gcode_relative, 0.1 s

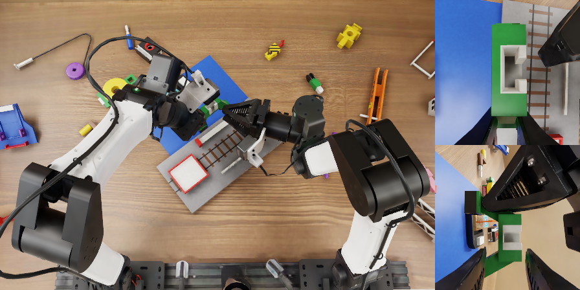R 353 3 120, 32 94 -12, 15 7 99, 35. L 345 71 104, 21 -44 -87, -74 -65 16, 14. Camera 29 21 890, 31 1 -95, -1 -100 -1

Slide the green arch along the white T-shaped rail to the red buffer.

T1 G91 G1 X4.2 Y-6.6 Z-4.3 A-1.2 B1.8 C-1.9 S34.2
T2 G91 G1 X0.0 Y0.0 Z0.0 A0.0 B0.0 C0.0 S0.0
